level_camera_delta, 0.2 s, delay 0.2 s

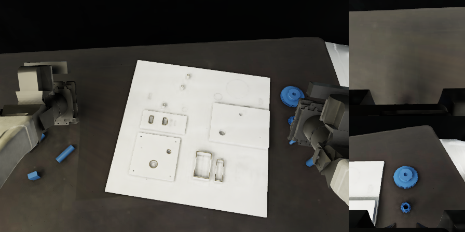R 317 683 288, 12 67 73, 99 0 -17, 33. L -269 716 337, -2 79 61, 100 0 3, 34. Camera 735, 1 91 42, 100 -1 0

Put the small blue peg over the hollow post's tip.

R500500500500500500499 L500500500500500500469
